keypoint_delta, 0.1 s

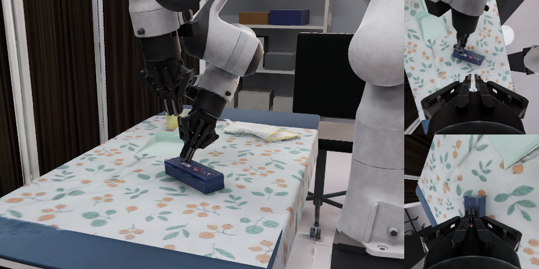R -36 350 1025, -41 86 -31, 68 51 52, 1. L -59 206 911, 17 98 14, 84 -7 -54, 12. Camera 406, 0 28 96, 100 0 0

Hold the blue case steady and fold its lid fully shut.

R499508497505504504499499500 L498461521471507481466504472
